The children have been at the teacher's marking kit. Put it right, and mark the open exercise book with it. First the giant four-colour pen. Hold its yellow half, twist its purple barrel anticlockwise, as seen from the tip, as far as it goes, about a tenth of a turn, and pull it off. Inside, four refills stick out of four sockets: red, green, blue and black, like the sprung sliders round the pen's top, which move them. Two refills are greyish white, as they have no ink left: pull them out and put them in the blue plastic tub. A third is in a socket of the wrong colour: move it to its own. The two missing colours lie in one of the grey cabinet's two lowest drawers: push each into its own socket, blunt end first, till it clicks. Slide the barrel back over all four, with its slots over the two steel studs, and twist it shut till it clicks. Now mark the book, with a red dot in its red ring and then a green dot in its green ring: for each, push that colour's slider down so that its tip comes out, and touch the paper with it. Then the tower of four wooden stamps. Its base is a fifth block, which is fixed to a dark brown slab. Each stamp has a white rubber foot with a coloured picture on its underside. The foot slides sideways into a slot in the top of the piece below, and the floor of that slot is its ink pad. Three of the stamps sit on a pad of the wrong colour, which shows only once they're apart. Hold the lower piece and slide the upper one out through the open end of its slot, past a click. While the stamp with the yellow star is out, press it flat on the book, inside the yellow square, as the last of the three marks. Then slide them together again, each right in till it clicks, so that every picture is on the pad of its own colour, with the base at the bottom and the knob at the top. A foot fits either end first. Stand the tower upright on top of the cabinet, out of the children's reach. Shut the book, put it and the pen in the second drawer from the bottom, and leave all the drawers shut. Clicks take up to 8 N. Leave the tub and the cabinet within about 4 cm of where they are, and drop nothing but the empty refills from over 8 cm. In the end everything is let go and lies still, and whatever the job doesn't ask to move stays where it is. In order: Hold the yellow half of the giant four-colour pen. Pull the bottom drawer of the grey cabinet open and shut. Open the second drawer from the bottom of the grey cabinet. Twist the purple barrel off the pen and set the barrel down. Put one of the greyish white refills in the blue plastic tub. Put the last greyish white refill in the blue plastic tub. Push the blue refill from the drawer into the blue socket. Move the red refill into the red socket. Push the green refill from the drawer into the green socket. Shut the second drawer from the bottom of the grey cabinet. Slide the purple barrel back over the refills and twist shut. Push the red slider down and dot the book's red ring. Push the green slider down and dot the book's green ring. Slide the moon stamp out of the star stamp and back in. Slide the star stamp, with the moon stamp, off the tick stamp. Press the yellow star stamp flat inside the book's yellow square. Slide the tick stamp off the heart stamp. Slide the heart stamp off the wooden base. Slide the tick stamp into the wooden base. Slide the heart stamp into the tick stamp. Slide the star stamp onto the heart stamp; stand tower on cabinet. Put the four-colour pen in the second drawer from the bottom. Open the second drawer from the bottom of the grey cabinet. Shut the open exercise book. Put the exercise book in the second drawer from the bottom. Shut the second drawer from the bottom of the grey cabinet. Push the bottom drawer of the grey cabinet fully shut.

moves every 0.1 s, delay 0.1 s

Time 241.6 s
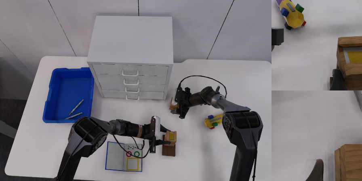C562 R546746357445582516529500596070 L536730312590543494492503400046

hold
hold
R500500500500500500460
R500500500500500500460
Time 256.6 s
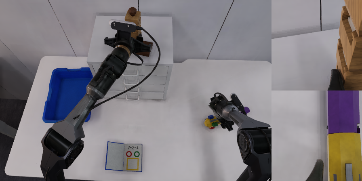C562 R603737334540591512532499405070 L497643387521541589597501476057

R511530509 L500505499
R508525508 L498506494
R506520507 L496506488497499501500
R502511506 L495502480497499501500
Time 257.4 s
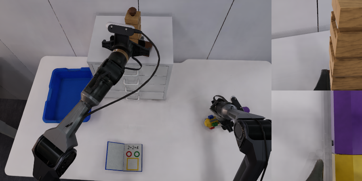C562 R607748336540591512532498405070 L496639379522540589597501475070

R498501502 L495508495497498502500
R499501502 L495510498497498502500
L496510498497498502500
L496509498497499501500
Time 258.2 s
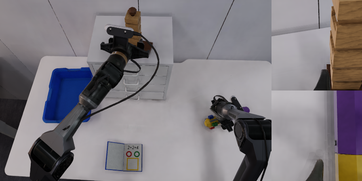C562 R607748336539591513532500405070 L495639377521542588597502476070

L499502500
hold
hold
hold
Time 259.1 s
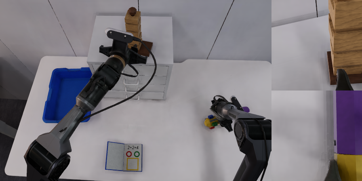C562 R607748336539591513532500405044 L494645373524549584595509468032

R500500499500499500460 L498555457498533524500
R500500499500500500460 L498557456502534525500
L498560461507533526500
L497562466511531527500
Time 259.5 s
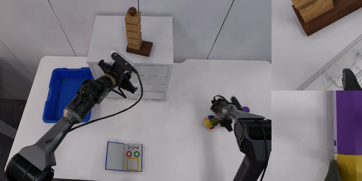C562 R607748336539591513532500405044 L491668356537564568567533433024

L498565476515529528500
L498566483518528528500
L501565497523525527500
L505566508527524526500
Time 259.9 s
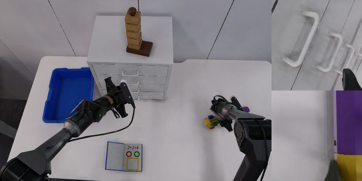C562 R607748336539591513532500405044 L489691347538565566527560425024

L504564523532517524500
L501559533536513523500
L500535526527508514500
L500513515515503506500
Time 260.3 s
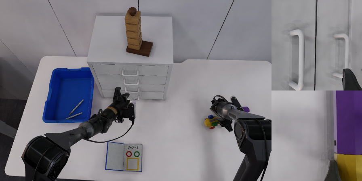C562 R607748336539591513532500405044 L490713354536551578496584446024

L501499507507501501500
L502498504504500500500
L501500502
L501501501
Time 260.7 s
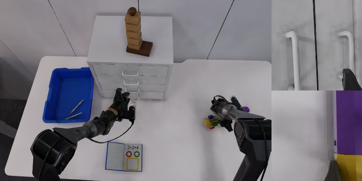C562 R607748336539591513532500405044 L490713355537547580495587451024

L501502501
L501502500
hold
hold
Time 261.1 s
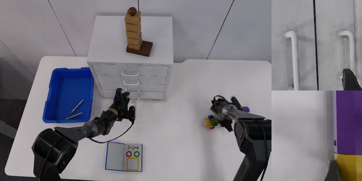C562 R607748336539591513532500405044 L490713355536546581495588452024

hold
L506504507
L510507515
L512507520
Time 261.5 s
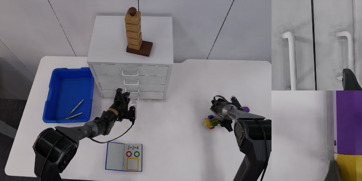C562 R607748336539591513532500405044 L491715356536547580495587451024

L512506522
L510505518
L507504515
L504502510
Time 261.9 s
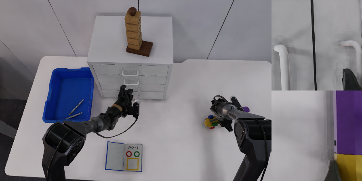C562 R607748336539591513532500405044 L494717362536546581496588452024

L502500506
L500499503
L500499502
L500499502
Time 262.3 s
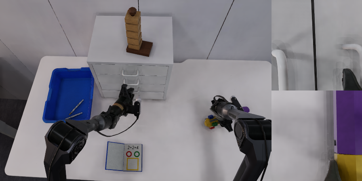C562 R607748336539591513532500405044 L495718363537546581496588452024

L500499502
L500499502
L499499502
hold
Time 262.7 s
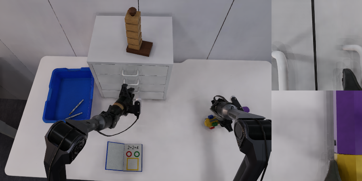C562 R607748336539591513532500405044 L495718363537546581496587452024

hold
hold
L501499500500500499476
L501499500500500499476
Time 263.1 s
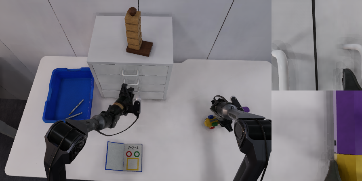C562 R607748336539591513532500405044 L495718363536547581496587452017

L500499500500500499490
L500499501500500499495
L500499500500500499495
L500499500500499499495
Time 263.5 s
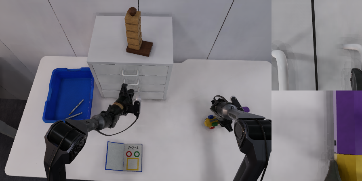C562 R607748336539591513532500405044 L495718363537547581495587452006

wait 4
L500500495
L500500489499500499495
L499501474497500499495
L498502461496500499495
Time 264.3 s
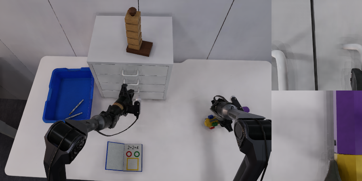C562 R607748336539591513532500405044 L495718362537547580495587452006

L498503447495500500495
L498503439494499500495
L497503435494499500495
L497503433493500499495
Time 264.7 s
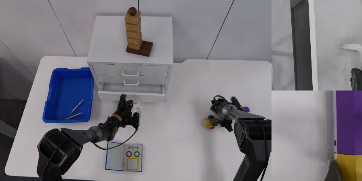C562 R607748336539591513532500405044 L494718344536551578494585447006

L497503438494500499495
L498503443494500499495
L498502453495500499495
L498502460496500499495
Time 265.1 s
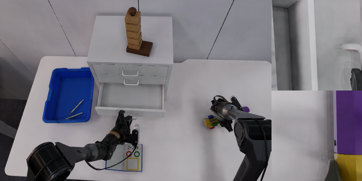C562 R607748336539591513532500405044 L493718328536555575494582443006

L499502470497500499495
L499502477497500499495
L499501485
L500501490
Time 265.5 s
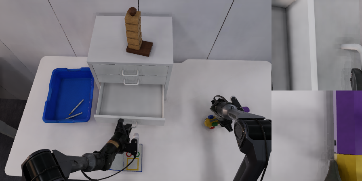C562 R607748336539591513532500405044 L492718319536557574494581441006

L500501493
L500501494
L500501495
L500501495
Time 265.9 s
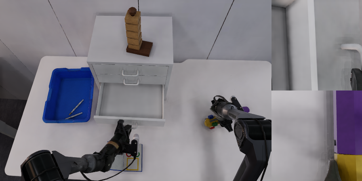C562 R607748336539591513532500405044 L492718318536557574494581441006

L500501495
L500501496
L500501498
hold
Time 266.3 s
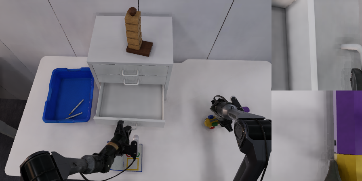C562 R607748336539591513532500405044 L492718317536557574494580441006

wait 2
L500501500499499500520
L500501500499499500520
L500500500500500501513
L500499502502502503500
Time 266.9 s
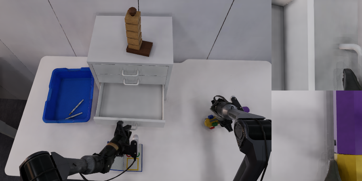C562 R607748336539591513532500405044 L492719317536558573498578438024

L500499502503502503500
L500499502502502502500
L500499502
L497495497
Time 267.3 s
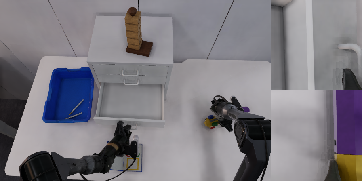C562 R607748336539591513532500405044 L492719317536558573496579439024

L494491491
L491487484500500499500
L487488477498500498500
L486494478492501491500
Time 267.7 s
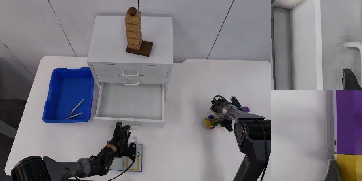C562 R607748336539591513532500405044 L490713313538556574497581441024

L486501480487503484500
L481512481483503484500
L476518479482502488500
L465527481481499494500
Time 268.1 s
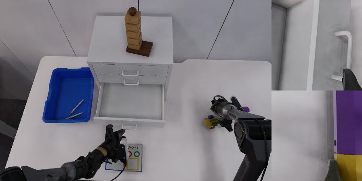C562 R607748336539591513532500405044 L484714309548559565508571430024

L456533484481496499500
L450539486481496502500
L447541486481497503500
L453542482479499499500
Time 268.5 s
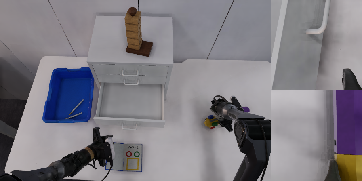C562 R607748336539591513532500405044 L469723307544570556513558419024

L461540477477502494500
L476537467473507487500
L487533460470512483500
L497519472479510486500
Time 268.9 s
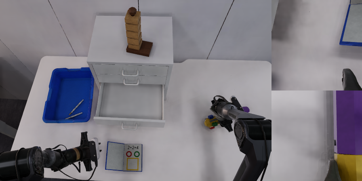C562 R607748336539591513532500405044 L455737301549580535514533406024

L501508483489506491500
L503501493496501495500
L503500498498499497500
L503499498498499497500
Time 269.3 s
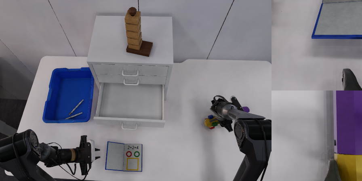C562 R607748336539591513532500405044 L454740296557579521508520402024

L503500498
L502500499
hold
hold
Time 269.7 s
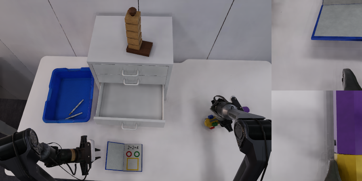C562 R607748336539591513532500405044 L454740295559578520510518402024

hold
hold
L506504503
L511508506
L517506506
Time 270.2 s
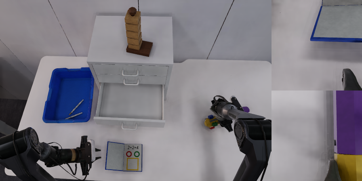C562 R607748336539591513532500405044 L455741295559578519510517402024

L520503505
L521494503
L521487502
L523481501
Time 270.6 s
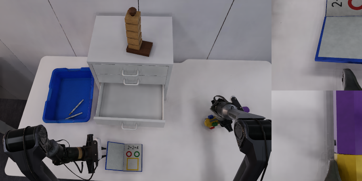C562 R607748336539591513532500405044 L463740298559578520509518402024

L524478499
L527481497499498501500
L529483497
L532489498
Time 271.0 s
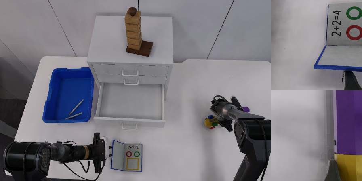C562 R607748336539591513532500405044 L472734297560577519509518402024

L533492501500497501500
L533498504501497501500
L532502505502497501500
L528508505501497501500
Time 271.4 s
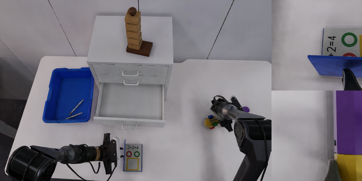C562 R607748336539591513532500405044 L483732295560578519509517402024

L525513504
L520514503
L518512503
L511507503
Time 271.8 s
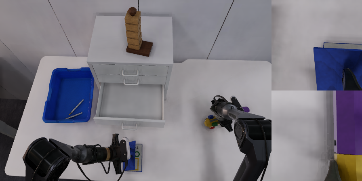C562 R607748336539591513532500405044 L492736296559578520511516402024

L506503502
L503500501
L502499501
L502498501
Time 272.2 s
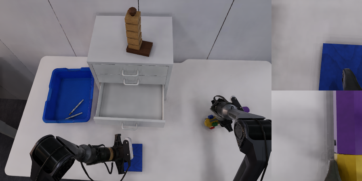C562 R607748336539591513532500405044 L493738296558579520512517402024

L502498501
L502499501
hold
hold
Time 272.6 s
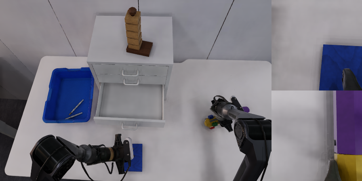C562 R607748336539591513532500405044 L494737296558579520511517402024

hold
hold
L496495496496493501540
L492490491492486501540
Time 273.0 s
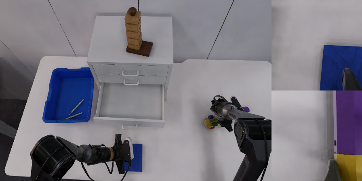C562 R607748336539591513532500405044 L494737296558578521511517402031

L487488486486476503540
L481491481480469506540
L481497481478465509528
L483502483477463512512
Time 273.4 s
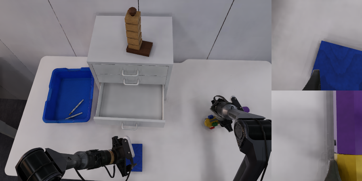C562 R607748336539591513532500405044 L492732292550584523539502408097

L489503487480462513500
L495502491483460512500
L499504489486460511500
L500506488489459511500
